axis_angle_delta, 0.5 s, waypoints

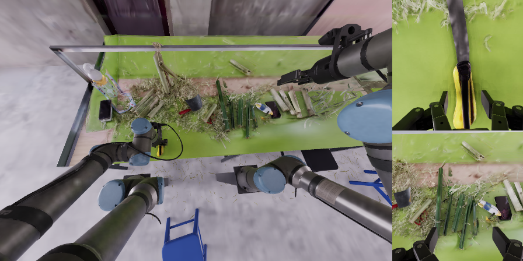R 373 -410 430, 50 -1 -87, 0 -100 1, 88. L 251 214 24, -1 -1 -100, 0 -100 1, 56. Camera 48 15 760, 38 -7 -92, -8 -100 4

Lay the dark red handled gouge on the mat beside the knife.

left position: 4.7 -3.4 6.0; rotation: -0.01 -0.04 -1.00 9.5; gripper: 5.2
